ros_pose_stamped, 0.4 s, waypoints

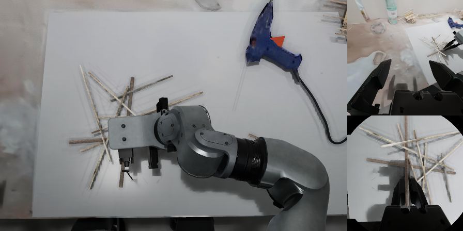R 212 0 21, -3 39 -92, 100 9 0, 6. L 151 283 156, 74 -31 -59, -33 -94 8, 82. Camera 155 -8 688, 15 -7 -99, 3 -100 8
right_pose: {position: {x: 0.2121, y: -0.0005, z: 0.0210}, orientation: {x: -0.660, y: -0.725, z: -0.135, w: 0.147}}
right_gripper: {position: 0.0059}
left_pose: {position: {x: 0.1511, y: 0.2830, z: 0.1563}, orientation: {x: 0.883, y: -0.130, z: 0.437, w: 0.111}}
left_gripper: {position: 0.0818}

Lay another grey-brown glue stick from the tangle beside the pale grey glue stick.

right_pose: {position: {x: 0.2092, y: -0.0009, z: 0.0214}, orientation: {x: -0.659, y: -0.725, z: -0.133, w: 0.148}}
right_gripper: {position: 0.0000}
left_pose: {position: {x: 0.1511, y: 0.2830, z: 0.1564}, orientation: {x: 0.883, y: -0.130, z: 0.437, w: 0.111}}
